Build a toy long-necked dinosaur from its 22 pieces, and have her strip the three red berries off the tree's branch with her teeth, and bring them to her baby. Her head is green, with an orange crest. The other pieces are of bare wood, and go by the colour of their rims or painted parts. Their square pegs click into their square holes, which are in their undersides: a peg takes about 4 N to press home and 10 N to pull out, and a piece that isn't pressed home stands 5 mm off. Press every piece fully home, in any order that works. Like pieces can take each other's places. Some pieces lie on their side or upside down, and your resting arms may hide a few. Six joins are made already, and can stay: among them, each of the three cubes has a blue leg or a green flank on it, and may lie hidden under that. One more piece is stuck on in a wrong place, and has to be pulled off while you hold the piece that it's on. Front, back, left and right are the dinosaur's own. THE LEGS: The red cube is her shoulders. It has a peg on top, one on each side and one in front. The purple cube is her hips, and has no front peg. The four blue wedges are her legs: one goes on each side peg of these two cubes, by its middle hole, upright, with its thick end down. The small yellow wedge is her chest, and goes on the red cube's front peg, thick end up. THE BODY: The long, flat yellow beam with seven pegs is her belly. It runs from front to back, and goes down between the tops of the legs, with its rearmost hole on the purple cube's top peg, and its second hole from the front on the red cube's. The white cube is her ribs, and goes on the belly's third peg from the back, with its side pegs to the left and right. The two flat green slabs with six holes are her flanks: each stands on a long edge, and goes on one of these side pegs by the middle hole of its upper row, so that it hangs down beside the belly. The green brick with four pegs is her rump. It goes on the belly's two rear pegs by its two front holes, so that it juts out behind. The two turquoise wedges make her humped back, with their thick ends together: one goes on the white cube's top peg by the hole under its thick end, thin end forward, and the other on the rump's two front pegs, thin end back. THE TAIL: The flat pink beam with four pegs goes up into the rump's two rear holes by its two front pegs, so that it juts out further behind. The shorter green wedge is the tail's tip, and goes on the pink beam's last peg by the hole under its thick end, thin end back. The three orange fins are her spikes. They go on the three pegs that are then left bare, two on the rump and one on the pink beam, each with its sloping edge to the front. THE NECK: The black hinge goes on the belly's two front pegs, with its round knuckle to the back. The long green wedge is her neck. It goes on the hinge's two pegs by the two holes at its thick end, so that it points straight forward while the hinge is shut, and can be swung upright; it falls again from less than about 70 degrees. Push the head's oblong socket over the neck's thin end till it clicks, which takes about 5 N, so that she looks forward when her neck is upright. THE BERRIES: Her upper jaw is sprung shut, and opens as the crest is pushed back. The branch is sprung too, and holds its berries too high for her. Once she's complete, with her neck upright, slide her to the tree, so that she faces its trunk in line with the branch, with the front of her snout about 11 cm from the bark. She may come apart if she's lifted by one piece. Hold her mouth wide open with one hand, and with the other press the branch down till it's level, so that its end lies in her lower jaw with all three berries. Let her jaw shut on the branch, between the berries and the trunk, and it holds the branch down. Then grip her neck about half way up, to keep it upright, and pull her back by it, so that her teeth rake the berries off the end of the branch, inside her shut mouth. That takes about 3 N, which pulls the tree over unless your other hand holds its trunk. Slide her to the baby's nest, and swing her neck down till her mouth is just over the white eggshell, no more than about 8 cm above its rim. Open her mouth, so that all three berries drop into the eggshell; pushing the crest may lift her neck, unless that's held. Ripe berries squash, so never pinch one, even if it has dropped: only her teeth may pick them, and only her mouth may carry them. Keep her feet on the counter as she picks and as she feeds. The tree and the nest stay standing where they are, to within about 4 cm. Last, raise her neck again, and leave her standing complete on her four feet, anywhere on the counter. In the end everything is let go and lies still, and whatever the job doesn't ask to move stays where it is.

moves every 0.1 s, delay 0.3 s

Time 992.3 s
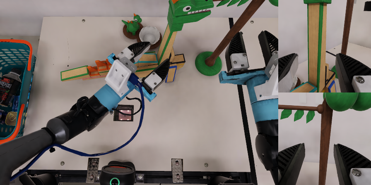C573 R563600316495506600600493506044 L515623317569505572573501431059

R505503511500502503500
R505503511500502503500
R505502511500502503500
R504500508
R504499505
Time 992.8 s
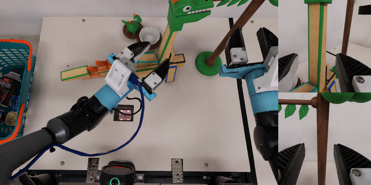C573 R564603320496508600600497505044 L515624317568505573573501431059

R503499504
R503499503
R503499503
R503499503
R503499503
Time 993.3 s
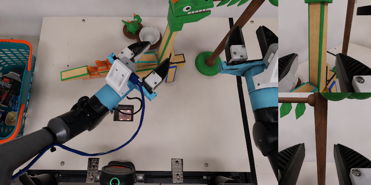C573 R565603321496508600600498504044 L515624317568505573573501432059

R503499503
R503499503
R503499503
R502499502
R502499502
R502499502
R502499502
R502499502
R502499502
